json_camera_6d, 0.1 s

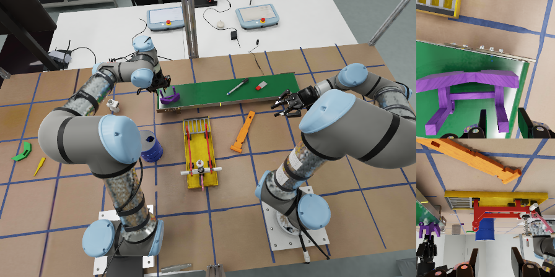R 299 -124 935, -87 39 31, 24 88 -42, 38. L -247 -242 1091, 2 42 91, -94 32 -13, 37. Camera 1019, -2 -42 -91
{"right": {"position": [0.299, -0.124, 0.935], "rotation": [0.434, 0.290, 0.853, 0.239, 0.875, -0.420], "gripper": 0.038}, "left": {"position": [-0.247, -0.242, 1.091], "rotation": [0.342, 0.851, -0.398, -0.939, 0.318, -0.127], "gripper": 0.037}}

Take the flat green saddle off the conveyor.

{"right": {"position": [0.299, -0.124, 0.935], "rotation": [0.434, 0.290, 0.853, 0.239, 0.875, -0.420], "gripper": 0.038}, "left": {"position": [-0.245, -0.239, 1.096], "rotation": [0.342, 0.850, -0.402, -0.940, 0.318, -0.128], "gripper": 0.038}}
